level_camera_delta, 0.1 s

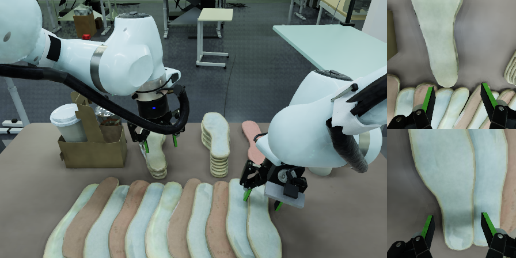R 164 532 468, -24 97 0, -95 -23 20, 75. L -88 466 603, 8 100 5, 97 -9 22, 73. Camera 562, 0 56 83, 100 0 0

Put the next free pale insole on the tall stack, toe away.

R497510500500500500496 L511477466516516476501
